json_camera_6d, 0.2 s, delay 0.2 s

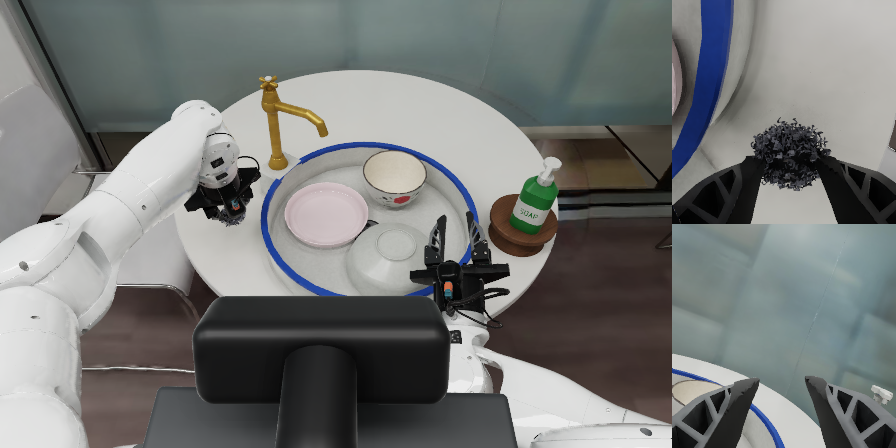R 198 2 797, 8 -88 46, 91 -12 -39, 32. L -212 -22 989, -3 44 90, -85 46 -25, 31. Camera 818, 0 -65 -76
{"right": {"position": [0.198, 0.002, 0.797], "rotation": [-0.397, -0.455, -0.797, 0.914, -0.120, -0.387], "gripper": 0.032}, "left": {"position": [-0.212, -0.022, 0.989], "rotation": [0.523, 0.773, -0.358, -0.852, 0.461, -0.250], "gripper": 0.031}}

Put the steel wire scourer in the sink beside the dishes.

{"right": {"position": [0.235, -0.010, 0.829], "rotation": [-0.294, -0.542, -0.787, 0.927, 0.038, -0.373], "gripper": 0.032}, "left": {"position": [-0.167, -0.040, 0.956], "rotation": [0.362, 0.838, -0.408, -0.932, 0.336, -0.137], "gripper": 0.000}}
